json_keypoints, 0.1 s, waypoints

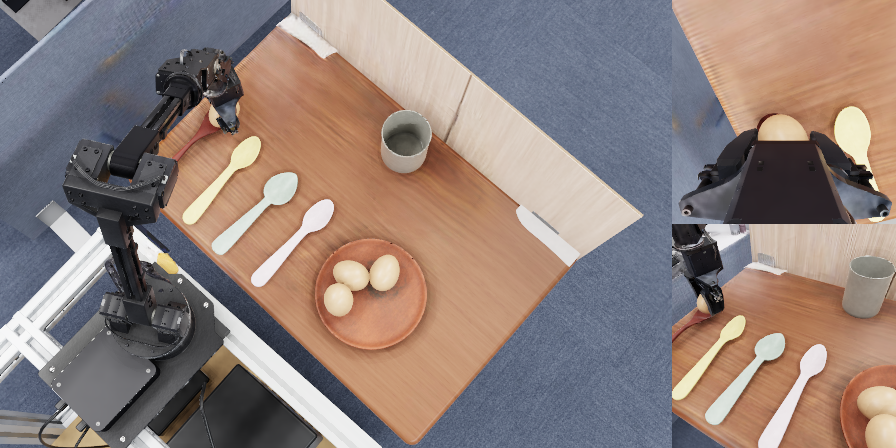R 276 151 32, 0 0 -100, -35 -94 0, 41. Camera 51 -298 1210, 17 18 -97, 67 -74 -2
{"arm": {"points": [276.5, 150.9, 152.0, 286.9, 179.2, 32.0, 265.7, 122.1, 32.1]}}

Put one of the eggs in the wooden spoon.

{"arm": {"points": [278.4, 154.1, 146.6, 287.0, 178.9, 26.4, 268.0, 128.3, 26.8]}}
